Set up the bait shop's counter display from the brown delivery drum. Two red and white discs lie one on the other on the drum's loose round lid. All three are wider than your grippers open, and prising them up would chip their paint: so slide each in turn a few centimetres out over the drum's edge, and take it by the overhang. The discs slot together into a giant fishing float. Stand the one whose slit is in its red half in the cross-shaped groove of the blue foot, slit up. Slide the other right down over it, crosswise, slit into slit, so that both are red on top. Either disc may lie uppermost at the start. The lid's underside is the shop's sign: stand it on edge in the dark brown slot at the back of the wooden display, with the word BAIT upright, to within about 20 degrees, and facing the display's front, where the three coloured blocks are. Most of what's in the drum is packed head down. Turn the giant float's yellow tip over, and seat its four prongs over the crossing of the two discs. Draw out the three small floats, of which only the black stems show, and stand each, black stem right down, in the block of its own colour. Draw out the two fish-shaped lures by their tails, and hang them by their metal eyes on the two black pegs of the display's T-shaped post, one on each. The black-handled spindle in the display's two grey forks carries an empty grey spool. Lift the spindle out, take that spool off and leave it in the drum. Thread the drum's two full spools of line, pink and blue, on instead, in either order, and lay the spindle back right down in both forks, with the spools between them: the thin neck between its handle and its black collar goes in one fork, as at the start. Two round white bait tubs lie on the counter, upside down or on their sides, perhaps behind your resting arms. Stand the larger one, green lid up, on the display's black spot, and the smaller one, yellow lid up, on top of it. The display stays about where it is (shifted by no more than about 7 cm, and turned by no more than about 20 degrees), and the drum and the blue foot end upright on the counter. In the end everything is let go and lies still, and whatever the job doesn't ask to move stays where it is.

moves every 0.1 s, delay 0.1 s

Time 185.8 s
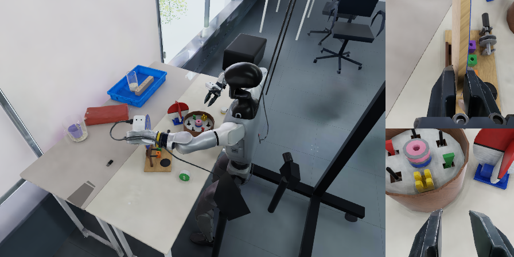C545 R519714514443569456441502580026e586670521 L445700441499574567600503499006e491669404

L499500497
L499500498
L499500497
L499500498
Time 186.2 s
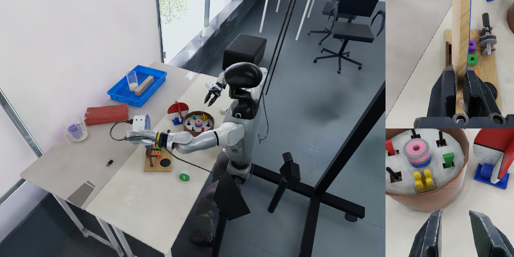C545 R519714514443569456441502581026e586670521 L445700441499574567600503499006e491669404

L499502498
L498504498500498501495
L498506499
L498505499501499502495
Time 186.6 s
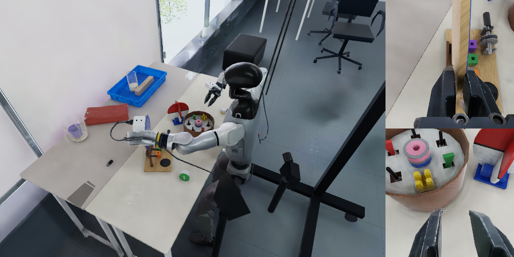C545 R519714514443569456441502581026e586670521 L445701441498575567600503499006e491670403

L499505500
L499505499
L499505499
L498505499
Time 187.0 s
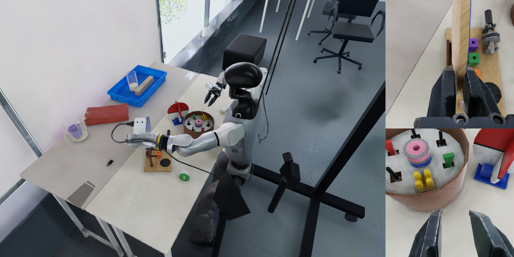C545 R519714514443569456441502581026e586670521 L445704441497574567600504499006e492671402

L498507499
L498507499
L499508498
L499508498
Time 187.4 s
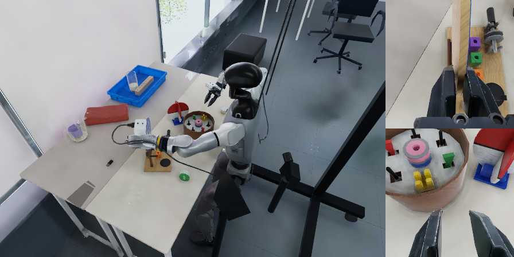C545 R519714514443569456441502581026e586670521 L444706442497574567600505499006e492672402

L499507498
L499507498
L500508498
L500508498
